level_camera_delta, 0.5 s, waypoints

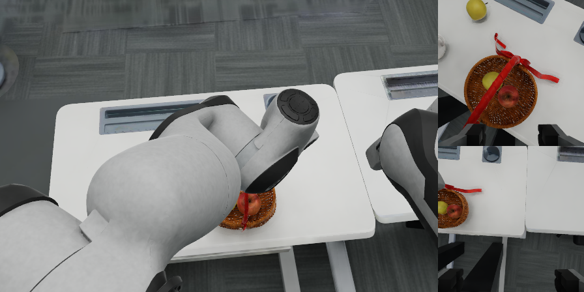R 343 645 291, 1 100 2, 99 -1 16, 78. L 96 811 347, -9 99 5, 81 5 58, 44. Camera 1056, 0 90 45, 100 0 0

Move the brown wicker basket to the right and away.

L469486498493554493501
